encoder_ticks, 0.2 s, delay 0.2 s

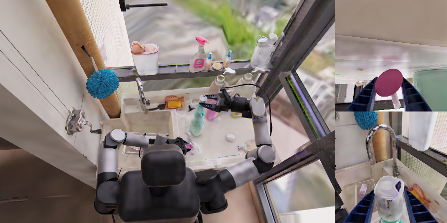R joints -45 -83 22 -67 27 -74 16, 481 -279 345, 41 87 -27, 90 -44 -4, 46. L joints -88 26 -99 -96 -143 -22 39, 331 -204 25, 19 -70 -69, 97 26 0, 36. Camera -138 -32 1265, 52 -3 -85, -8 -100 -1
1533,1103,2303,1282,2359,1208,2229,46,1045,2342,925,958,417,1802,2489,36

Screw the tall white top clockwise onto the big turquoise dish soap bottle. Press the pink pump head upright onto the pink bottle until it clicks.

1581,1085,2290,1233,2345,1257,2223,23,1028,2334,914,963,434,1800,2491,18
